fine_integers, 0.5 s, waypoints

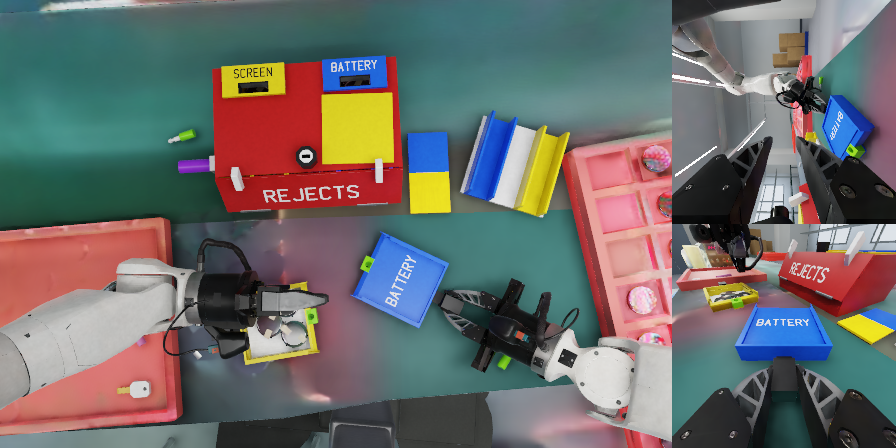R 252 -140 12, 37 78 -50, 90 -43 0, 22. L 266 63 144, -1 -100 0, 1 0 -100, 30. Camera 301 -1 868, 9 5 -99, 0 -100 -5
25191,-13987,1203,-19758,-12514,-11412,2187,26554,6294,14364,207,22147,-22233,2968

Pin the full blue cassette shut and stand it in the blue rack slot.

25191,-13987,1203,-19760,-12517,-11419,644,32226,11006,19886,3545,25154,-15344,3092
